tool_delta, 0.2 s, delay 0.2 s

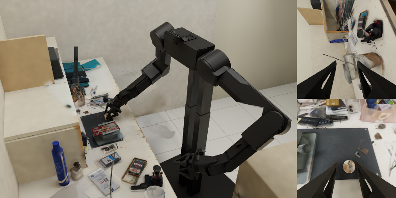R -267 1223 1599, -67 70 -25, -35 0 94, 49. L 130 1046 991, -89 34 30, 32 94 -11, 54. Base. Camera 1261, 0 56 83, 100 0 0

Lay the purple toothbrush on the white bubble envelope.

R526533445497498504495 L500500500500500500500 B500500500
